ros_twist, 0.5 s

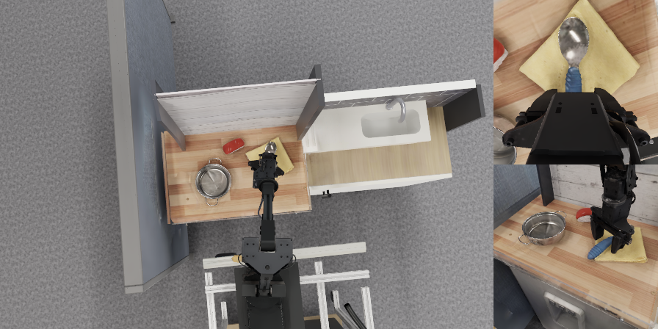R 307 -36 29, 2 0 -100, -38 -93 -1, 42. Camera 184 21 1293, 11 -1 -99, -9 -100 0

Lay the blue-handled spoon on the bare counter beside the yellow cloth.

twist: {linear: {x: -0.001, y: 0.000, z: -0.010}, angular: {x: 0.00, y: 0.00, z: 0.00}}
gripper: {position: 0.000}
